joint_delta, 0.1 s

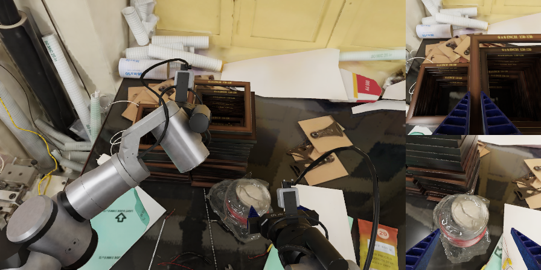R joints -11 -7 -7 -138 -15 87 -93, 439 -216 196, 80 14 -59, 15 -99 -3, 103. L joints -89 24 -47 -64 31 75 36, 651 6 325, 79 -3 -61, -5 -100 -1, 17. Camera 117 -40 957, 58 1 -81, 2 -100 0

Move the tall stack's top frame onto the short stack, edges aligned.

L528546510461512496515488
